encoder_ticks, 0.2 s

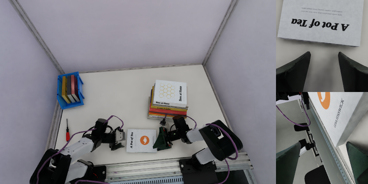R joints 21 89 13 21 -64 39, 109 -90 45, -10 93 -36, 1 -36 -93, 81. L joints -27 74 19 0 47 49, 158 108 25, 2 -83 -55, -100 -1 -3, 48. Camera -101 14 976, 54 -2 -84, -7 -100 -2
2287,3056,2191,2283,1318,2494,81,1745,2884,2260,2044,2588,2603,48

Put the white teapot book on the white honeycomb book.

2289,3053,2189,2280,1334,2489,81,1746,2889,2259,2036,2587,2602,47
